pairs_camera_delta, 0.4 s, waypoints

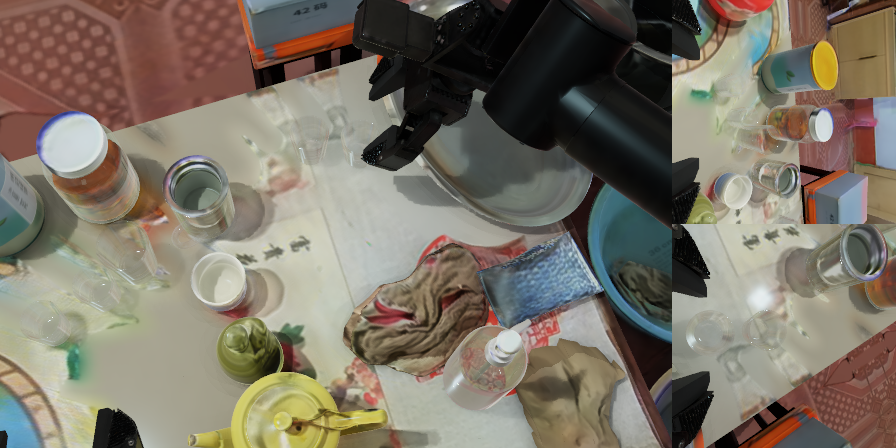R 39 -117 988, -51 24 83, 10 -94 34, 66. L -255 173 756, -18 -52 83, 98 -20 9, 82. Camera 977, 0 -34 -94

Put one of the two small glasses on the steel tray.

R: position x=+1 y=+3 z=+2 rotation rx=-0.1 ry=+0.1 rz=-1.3 grip=-1
